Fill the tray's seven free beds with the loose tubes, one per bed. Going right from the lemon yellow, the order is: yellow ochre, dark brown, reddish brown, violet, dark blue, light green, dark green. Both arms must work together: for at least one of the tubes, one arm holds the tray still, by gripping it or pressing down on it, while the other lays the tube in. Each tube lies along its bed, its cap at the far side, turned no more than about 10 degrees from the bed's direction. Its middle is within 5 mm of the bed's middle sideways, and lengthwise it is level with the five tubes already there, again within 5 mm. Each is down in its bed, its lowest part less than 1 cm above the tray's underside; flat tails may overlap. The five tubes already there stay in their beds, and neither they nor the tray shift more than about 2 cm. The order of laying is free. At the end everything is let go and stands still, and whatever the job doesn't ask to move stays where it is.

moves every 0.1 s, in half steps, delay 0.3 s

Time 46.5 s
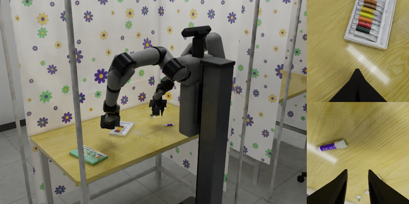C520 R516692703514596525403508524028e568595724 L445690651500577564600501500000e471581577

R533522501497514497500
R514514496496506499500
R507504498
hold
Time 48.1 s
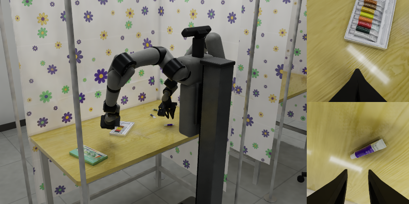C520 R529696702523596515412513546028e570593725 L445690651500577564600501500000e471581577

R488494514506500505500e439430454
R498500509e433426443
R495496509e426422433
R489494509505502504500e425424424
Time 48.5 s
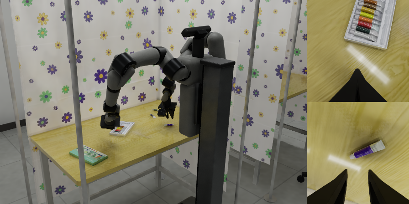C520 R528696702522596517411513544028e562584720 L445690651500577564600501500000e471581577

R487492512506504505500e432434425
R484492516505504507500
R488494514503504505500
R497498513503506503500e479478472
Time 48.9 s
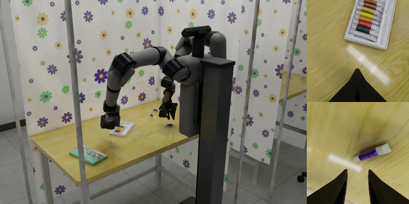C520 R529697701523596516411514543028e555577714 L445690651500577564600501500000e471581577

R499498510503506503500e481480473
R498498509503506503500
R500498503500506503500
R506500500
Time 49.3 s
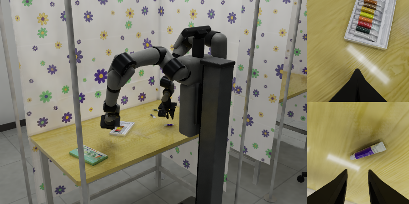C520 R528697703521596518410512543028e551574710 L445690651500577564600501500000e471581577

R506500500
hold
hold
hold
